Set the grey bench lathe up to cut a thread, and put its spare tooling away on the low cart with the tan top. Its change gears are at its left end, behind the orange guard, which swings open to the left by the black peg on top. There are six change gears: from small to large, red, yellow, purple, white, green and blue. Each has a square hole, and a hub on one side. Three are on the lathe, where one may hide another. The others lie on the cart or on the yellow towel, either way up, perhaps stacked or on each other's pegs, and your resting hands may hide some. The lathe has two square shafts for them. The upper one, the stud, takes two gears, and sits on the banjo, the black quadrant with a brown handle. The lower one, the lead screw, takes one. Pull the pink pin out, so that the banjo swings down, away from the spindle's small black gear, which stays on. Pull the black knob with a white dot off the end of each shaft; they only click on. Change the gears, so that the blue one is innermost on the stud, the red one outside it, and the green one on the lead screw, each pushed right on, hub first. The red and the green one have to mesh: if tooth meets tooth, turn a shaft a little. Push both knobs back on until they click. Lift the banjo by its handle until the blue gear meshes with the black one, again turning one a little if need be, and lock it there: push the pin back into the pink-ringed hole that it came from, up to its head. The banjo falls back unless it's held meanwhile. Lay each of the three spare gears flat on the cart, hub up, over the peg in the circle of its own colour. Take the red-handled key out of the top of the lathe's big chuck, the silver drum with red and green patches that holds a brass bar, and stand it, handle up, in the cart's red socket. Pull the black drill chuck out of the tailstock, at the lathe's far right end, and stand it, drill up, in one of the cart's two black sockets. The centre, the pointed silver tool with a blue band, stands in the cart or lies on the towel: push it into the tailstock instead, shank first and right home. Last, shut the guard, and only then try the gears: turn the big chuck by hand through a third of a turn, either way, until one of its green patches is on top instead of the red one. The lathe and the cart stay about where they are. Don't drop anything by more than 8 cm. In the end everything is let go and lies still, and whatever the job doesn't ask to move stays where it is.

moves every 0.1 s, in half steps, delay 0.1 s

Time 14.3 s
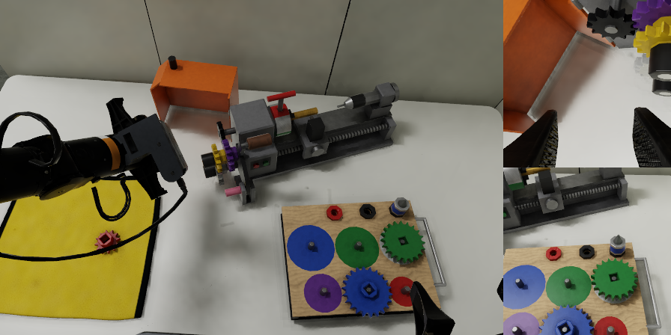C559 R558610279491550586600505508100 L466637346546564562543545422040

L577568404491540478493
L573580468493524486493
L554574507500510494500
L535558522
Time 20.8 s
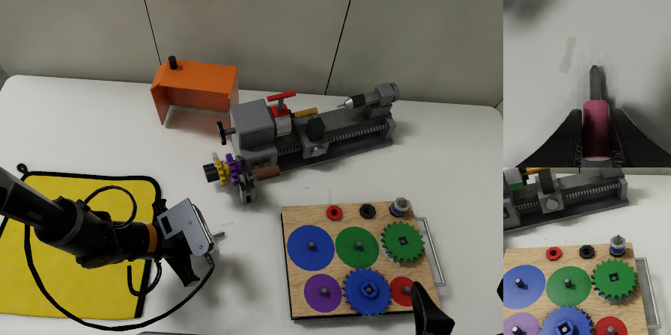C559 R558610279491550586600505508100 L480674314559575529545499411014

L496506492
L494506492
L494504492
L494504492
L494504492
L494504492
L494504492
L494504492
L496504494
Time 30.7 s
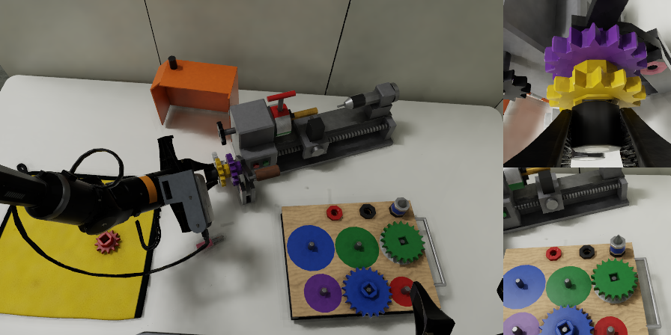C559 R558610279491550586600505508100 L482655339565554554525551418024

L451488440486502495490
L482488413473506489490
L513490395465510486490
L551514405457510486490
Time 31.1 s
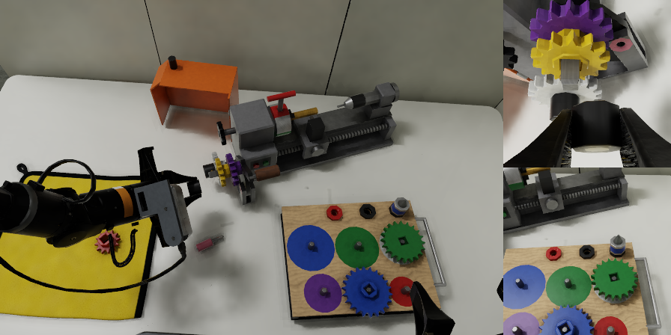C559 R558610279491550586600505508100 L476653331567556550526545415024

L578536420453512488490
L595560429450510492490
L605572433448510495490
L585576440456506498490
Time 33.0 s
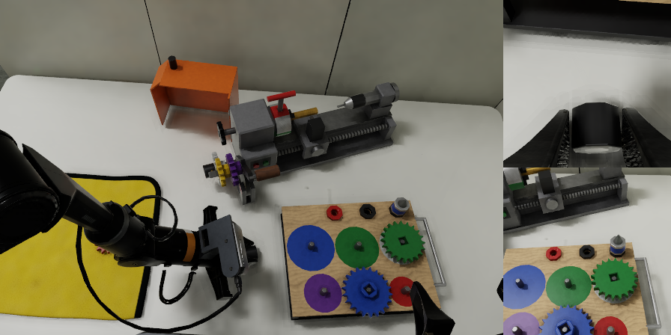C559 R558611279491550586600505508100 L501674307575564514520498402034

hold
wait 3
L490492496
L480486495
L458466492
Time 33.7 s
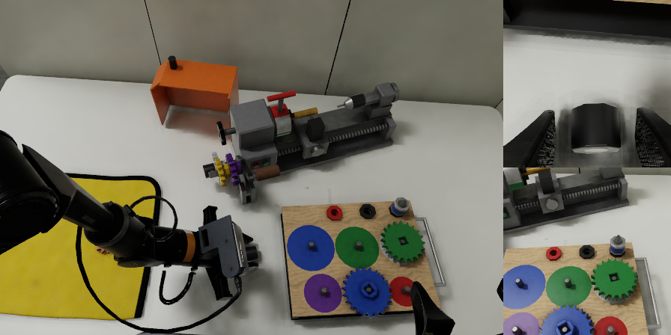C559 R558611279491550586600505508100 L501674307575564515521498402042

L440448493
L425430516500498494500
L420420538500496490500
L424432550500494490500
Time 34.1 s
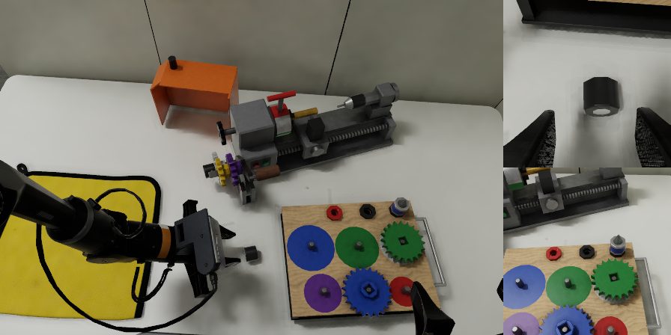C559 R558611279491550586600505508100 L491665308577562516521498402042

L434444549500496492500
L440456549500496494500
L458470534
L468478548
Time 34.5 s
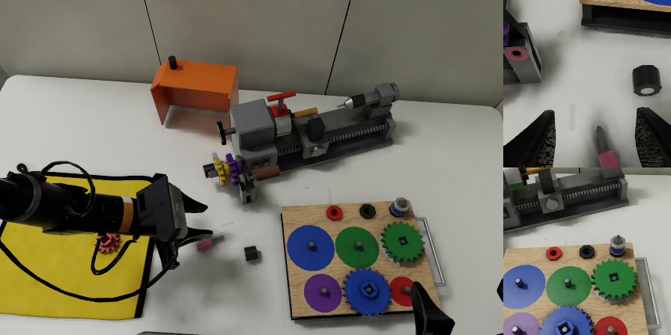C559 R558611279491550586600505508100 L481657316579559518524498403042

L471486563502498498500
L470488578504496498500
L470500578
L473508569
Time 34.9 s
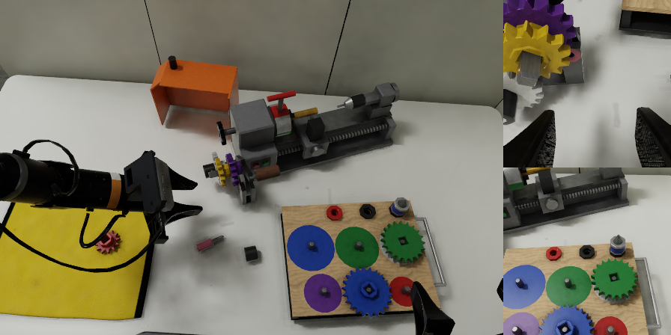C559 R558611279491550586600505508100 L477653326580557520525499403042

L477512557498498500500
L480510547
L484508537498496502500
L485508531
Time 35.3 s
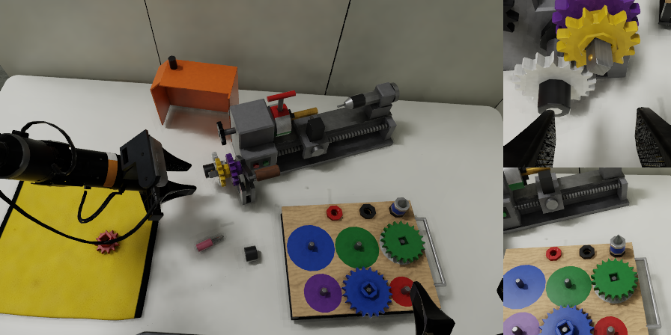C559 R558611279491550586600505508100 L473655337580556522527499404042

L485508525
L485508523
L485506521
L487506519
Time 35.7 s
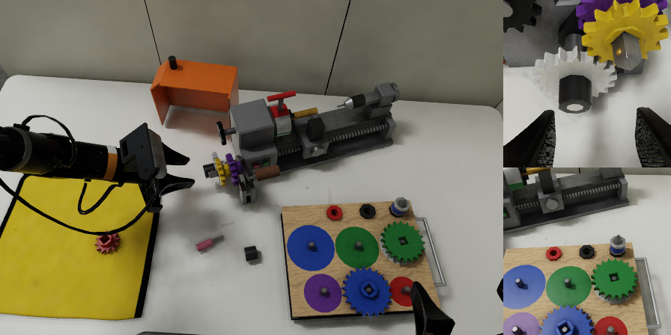C559 R558611279491550586600505508100 L472656341579557522527499404042

L489504519
L489504517
L491504512
L492504508
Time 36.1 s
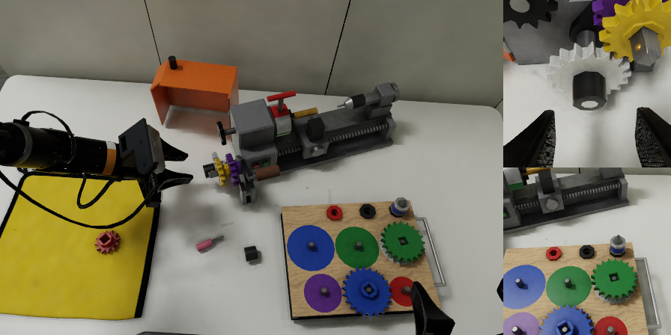C559 R558611279491550586600505508100 L471656343579557522527499404042

L492502504
L494502504
L494502504
L494500504
L494500504
L494502504
L494500504
L494500504
L494500504
L494502504
L494500504
L494500504
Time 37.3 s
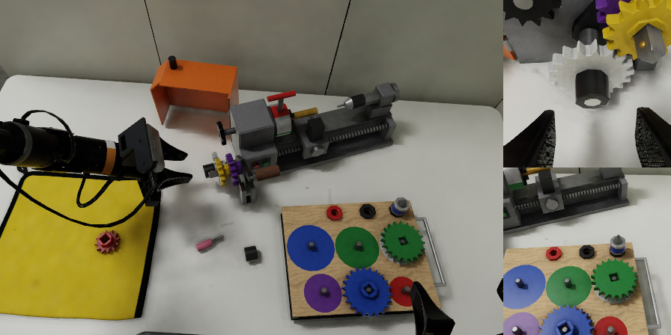C559 R558611279491550586600505508100 L471656343579557522528499404042

L494502502
L496502502
L496500502
L496500502
L496500502
L496500502
L496502502
L496500502
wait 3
L506504504504498502500
L512510503506498502500
L524520507510498504500
L532528506510498506500
L532530504510498506500
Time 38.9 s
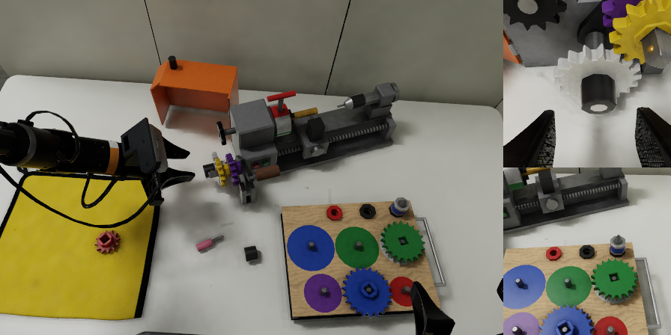C559 R558611279491550586600505508100 L473657344579556524528502404042

L526526505506498504500
L522522507
L518520507
L516516509
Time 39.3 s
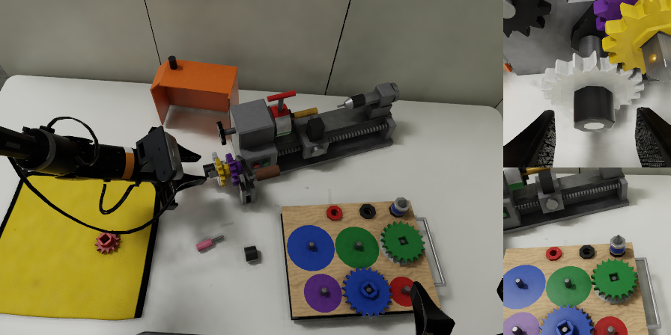C559 R558611279491550586600505508100 L477661345578556526528505404042

L514514507
L514514507
L514514505
L510512506
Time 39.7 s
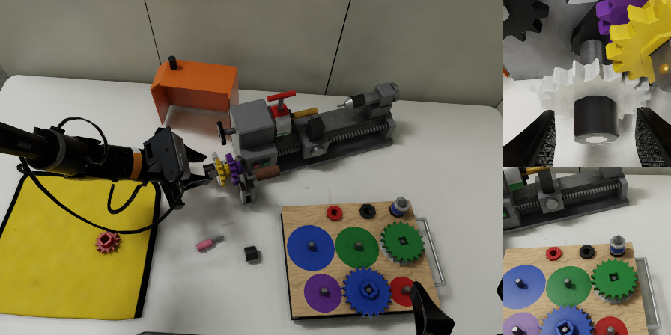C559 R558611279491550586600505508100 L479663346578556526528505404042

L506508504
L502506502
L502506502
L502506502
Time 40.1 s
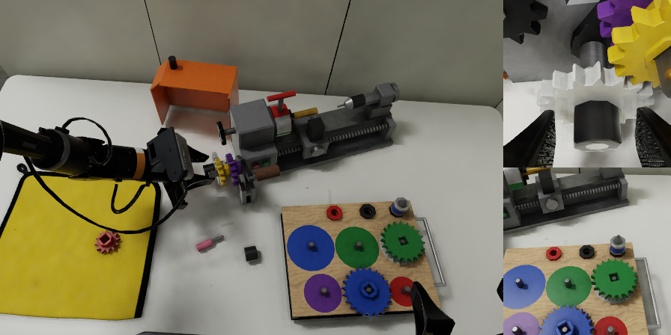C559 R558611279491550586600505508100 L480664346578556526529505404042

L502506500
L502504500
L502504500
L502504500
L500504500
L500504500
L500504500
L500506500
L500504500
L502504500
L502504500
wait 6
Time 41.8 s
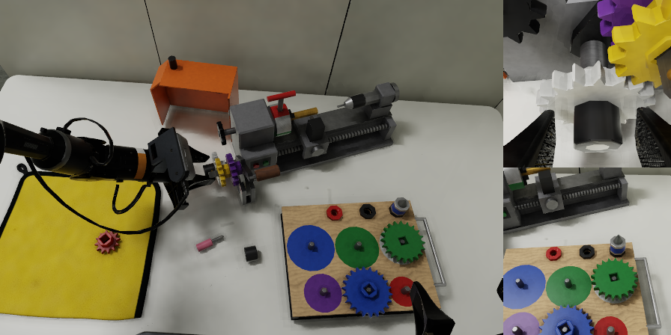C559 R558611279491550586600505508100 L480664346578557527529506404042

hold
hold
hold
L500500500502500500460
L500500500502500500460
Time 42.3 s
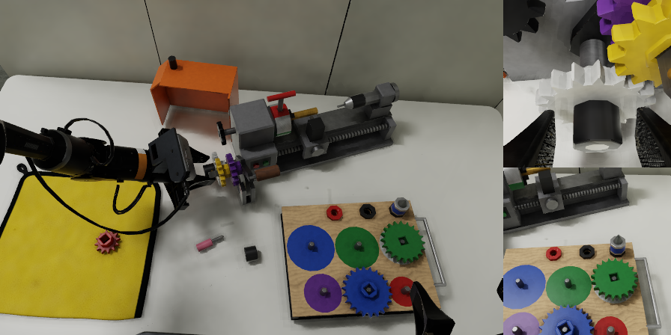C559 R558611279491550586600505508100 L480664346578557527529506404035

L500500500500500500473
L498500500500498500476
L498500500500498500477
L500500500500500500477
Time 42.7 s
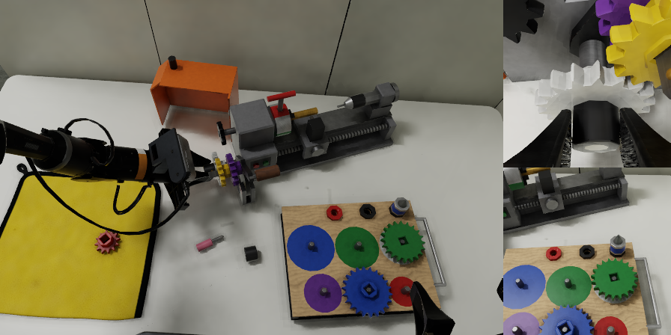C559 R558611279491550586600505508100 L481664346578557527529506404025

L496500498
L492498498
L476498493
L461500488
L444500497496494500490
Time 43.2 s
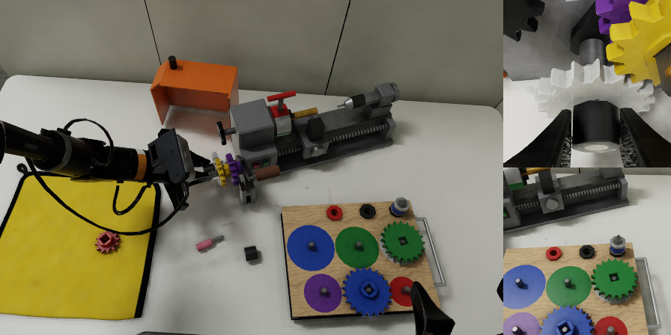C559 R558611279491550586600505508100 L480664346578557527529506404025

L430502509496488500490
L414504548494470498490
L408502577494458496490
L400504591492450494490
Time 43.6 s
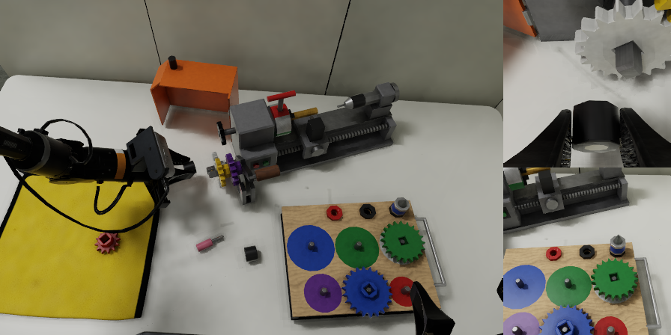C559 R558611279491550586600505508100 L469665350575558533538505407025

L395508597492444494490
L412518576492454494490
L433526553494466496490
L461534528496480496490
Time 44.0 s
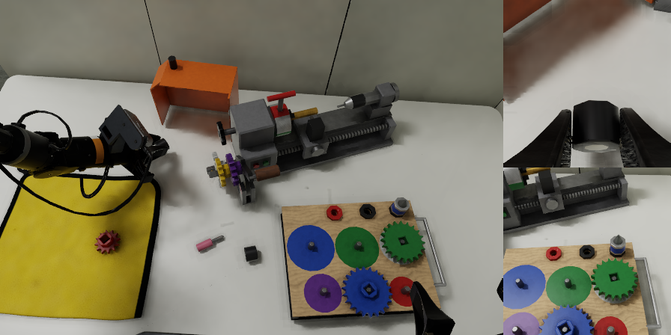C559 R558611279491550586600505508100 L453667365564558551561501421025

L481538513498490498490
L490530506
L496518504
L498504504
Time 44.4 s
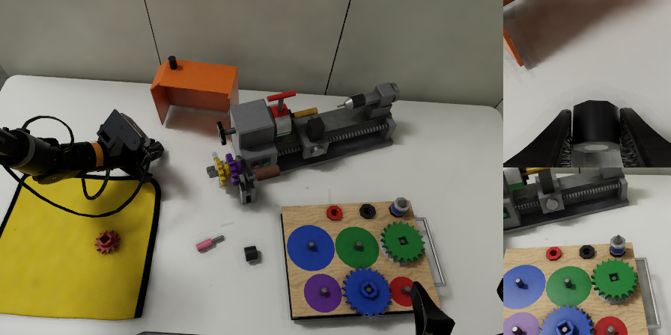C559 R558611279491550586600505508100 L450673367561559553566499425025

L496504502
L496504500
L496504498
L496504498
L496504498
L496504498
L494504498
L494504498
L496504498
L496504498
L496504498
L496504498
L496504498
L496504498
L496504498
L498504498
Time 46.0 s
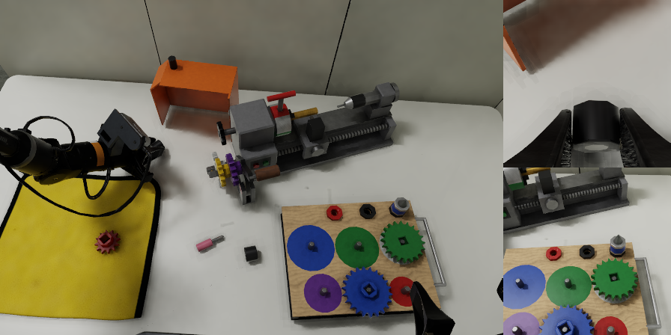C559 R558611279491550586600505508100 L451673367562557554566499425025

L498504498
L498504498
L498504498
L498504498
hold
L498502498
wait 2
R500500510496500500500
R503500520494502500500 L500500500
R506502548484504499500 L500500500500500500519
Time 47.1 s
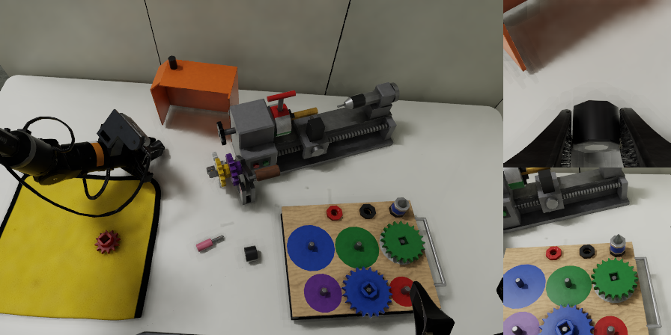C559 R558611279491550586600505508100 L450673367562557554566499425025

R508504574478504499500 L500500500500500500519
R511514594474504497500 L492492492500500500514
R513520603474506497500 L485480489
R515540599472506495500 L471462473
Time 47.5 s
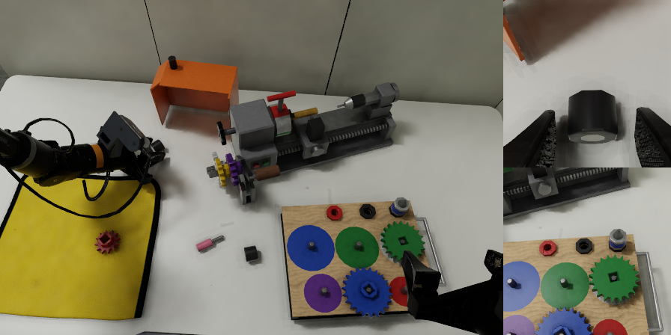C559 R559613288492562578600506506100 L450675367561558554567498426042

R515554593470504495500 L460444462
R518582577458500492495 L464442466
R521602563447496489495 L475448475504502496500
R524618537441492491494 L491462486504502496500
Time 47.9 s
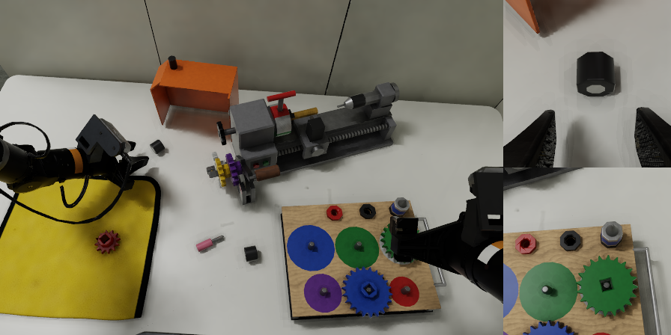C559 R561626304495580560600504504097 L442670361560560554568498426042

R527622517439490491500 L504472494504502496500
R524596503454492494500 L508478500504502496500
R516568499466494498500 L510478502504502496500
R510534502484496499500 L510478502504502496500
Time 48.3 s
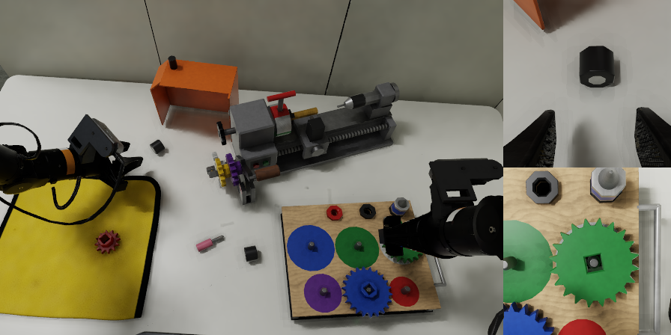C559 R564645306496595530600501508092 L440669360560560553568498426042

R506514504492498500500 L510478502506502496500
R506504504 L508478502506502496500
R504500504 L508480502506502496500
L510478502504502496500
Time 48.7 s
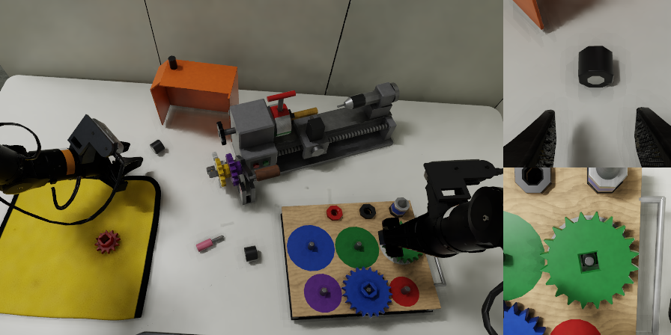C559 R565648306496597526600501510092 L440669360560560553568498426042

L510480502504502496500
L510480502506502496500
L508478504506502496500
L508480502506502496500
L508480504504502496500
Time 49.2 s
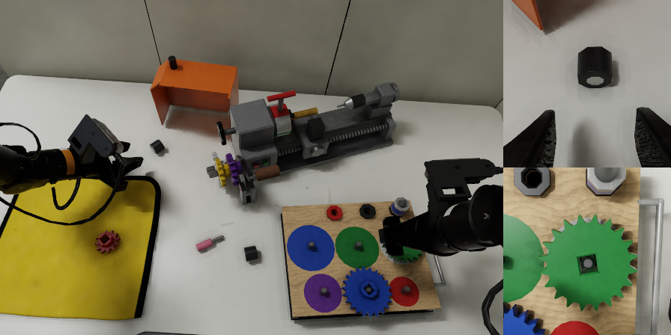C559 R565647307496597526600502509092 L440669360560560553567498426042

L510480502504502496500
L510480502504502496500
L508480504506502496500
L508480504506502496500
L508480504506502496500
L510480504504502496500
L510480504
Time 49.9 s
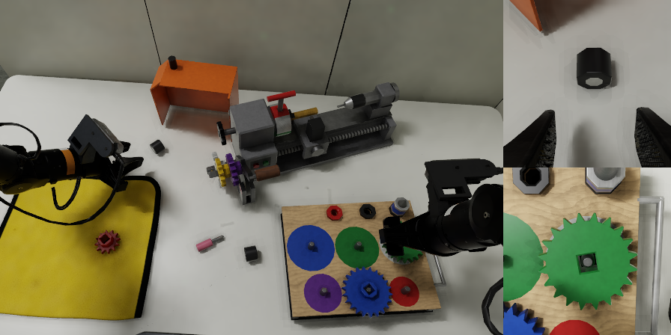C559 R565648306496597525600502509092 L441668359560559553567498426042

L506482502
L506484502
L506484502
L506484502
L506484502
L506484502
L506484502
L506484502
L506488502
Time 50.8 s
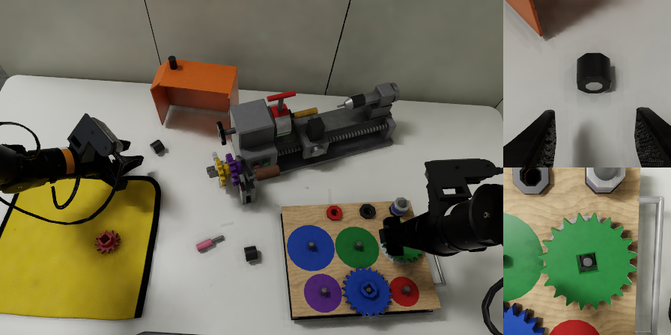C559 R565648306496597525600502509092 L441667360561559553567498426042

L504490502
L504492502
R500510502 L504492502
R500518504502500498500 L504490502
R500534510 L504492502
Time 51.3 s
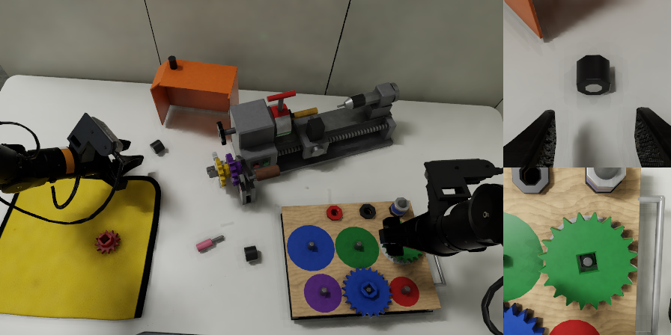C559 R565648307496597525600502509092 L441667360561558553567498426042

R501544512 L504492502
R500546510 L504490502
R500538510 L502492502
R500532508 L502492502
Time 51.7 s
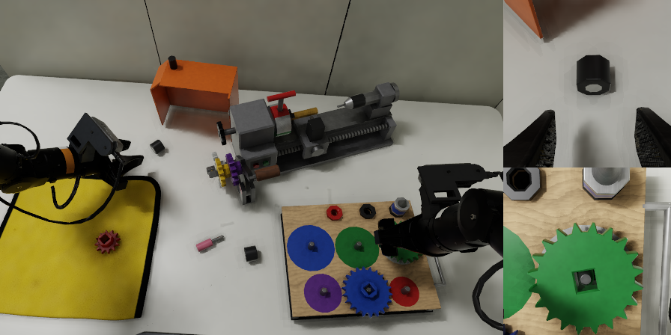C559 R565654308496597525600502509092 L441667360561558553567498426042

R498526506 L504492502
R498524504 L504490502
R498522502 L504492502
R498516500 L504492502
